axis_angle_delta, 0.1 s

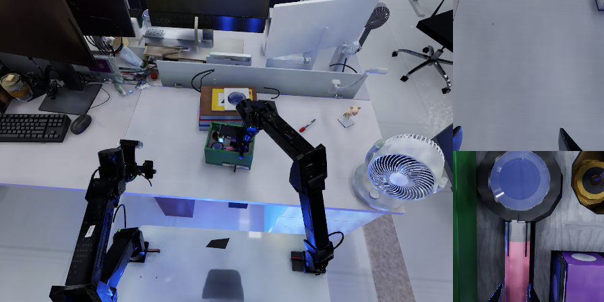R 393 -22 87, -1 32 -95, 99 -11 -4, 15. L 262 321 156, 70 -1 -72, -2 -100 -1, 68. Camera -137 9 932, 52 1 -85, 5 -100 2

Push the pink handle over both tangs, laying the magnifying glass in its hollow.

right position: 0.1 -0.1 0.1; rotation: 0.34 -0.82 0.46 0.4; gripper: 0.0
left rotation: -0.11 -0.74 0.66 0.1; gripper: 6.8
